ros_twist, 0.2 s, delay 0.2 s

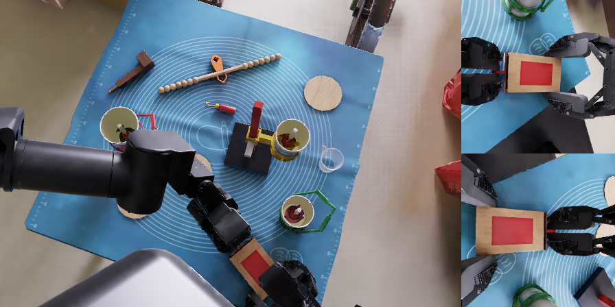R 186 -65 6, 20 46 -87, 91 -41 0, 70. L 231 31 20, -21 -47 -86, -91 41 0, 6. Camera 165 10 941, 25 12 -96, 43 -90 0

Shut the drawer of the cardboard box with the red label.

right_twist: {linear: {x: 0.000, y: 0.000, z: 0.000}, angular: {x: 0.00, y: 0.00, z: 0.00}}
right_gripper: {position: 0.029}
left_twist: {linear: {x: -0.004, y: -0.017, z: 0.003}, angular: {x: 0.00, y: 0.00, z: 0.00}}
left_gripper: {position: 0.000}
